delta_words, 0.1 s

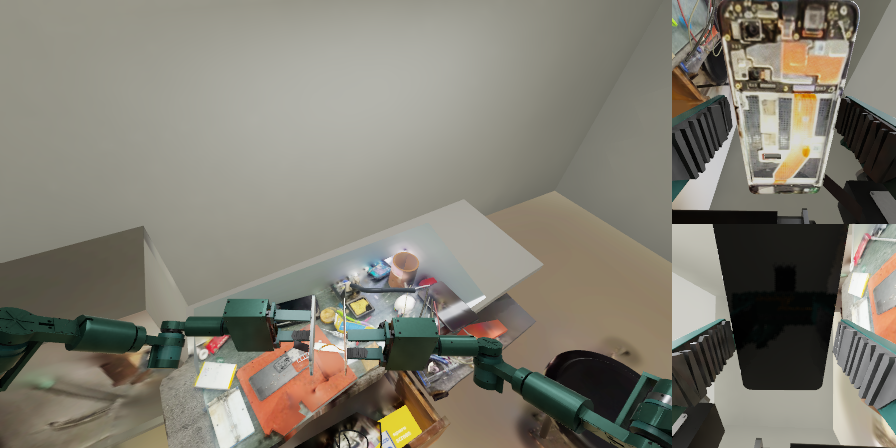R 35 656 330, -100 -3 -1, -3 100 -1, 69. L -69 654 372, 100 0 0, 0 -100 1, 74. Base. Camera 892, 0 68 74, 100 0 0

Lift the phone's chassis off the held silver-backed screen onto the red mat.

R right 1 down 3 away 1 tipright 1 close 11 L left 5 down 2 near 3 ccw 1 tipleft 2 close 11
